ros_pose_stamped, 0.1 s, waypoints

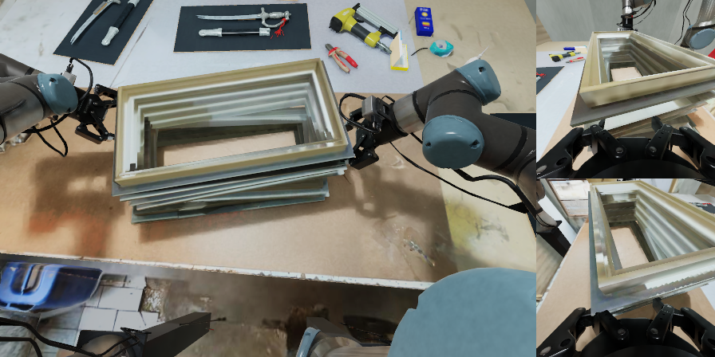R 535 -235 135, 4 56 -82, 100 -7 0, 88. L 585 325 135, -5 -73 -68, -100 7 0, 88. Camera 199 -75 735, 38 3 -93, 4 -100 -2
right_pose: {position: {x: 0.5353, y: -0.2349, z: 0.1345}, orientation: {x: -0.698, y: -0.652, z: -0.217, w: 0.201}}
right_gripper: {position: 0.0876}
left_pose: {position: {x: 0.5847, y: 0.3248, z: 0.1345}, orientation: {x: 0.625, y: -0.670, z: 0.272, w: 0.293}}
left_gripper: {position: 0.0876}

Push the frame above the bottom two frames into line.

right_pose: {position: {x: 0.5579, y: -0.2713, z: 0.1276}, orientation: {x: -0.703, y: -0.649, z: -0.215, w: 0.198}}
left_pose: {position: {x: 0.5637, y: 0.3558, z: 0.1281}, orientation: {x: 0.626, y: -0.669, z: 0.273, w: 0.293}}
